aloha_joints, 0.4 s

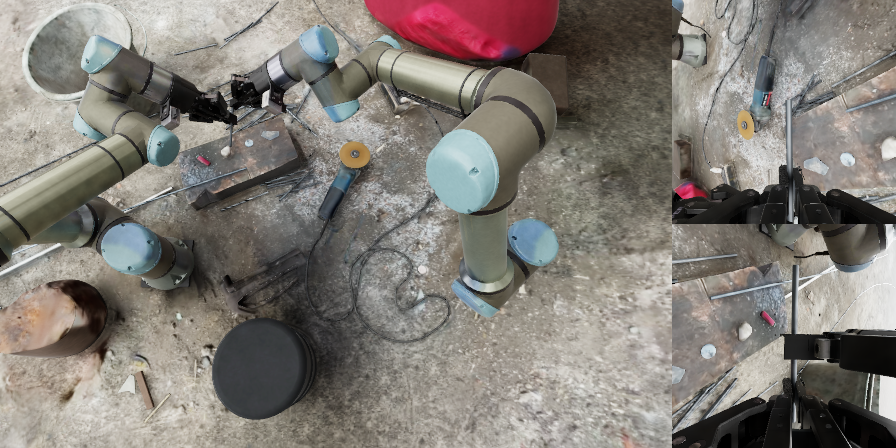R joints 132 -62 92 -159 -55 55, 372 241 238, 0 77 -64, -1 64 77, 6. L joints 57 -110 135 -141 -123 -39, 326 251 234, 0 -64 -77, 1 77 -64, 6. Camera -207 -18 1082, 28 0 -96, -1 -100 -1
[1.003, -1.911, 2.355, -2.454, -2.155, -0.680, 0.07, 2.300, -1.083, 1.603, -2.767, -0.968, 0.953, 0.07]

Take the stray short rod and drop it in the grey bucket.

[1.036, -1.910, 2.329, -2.396, -2.157, -0.637, 0.00, 2.262, -1.183, 1.667, -2.695, -0.958, 0.911, 0.72]
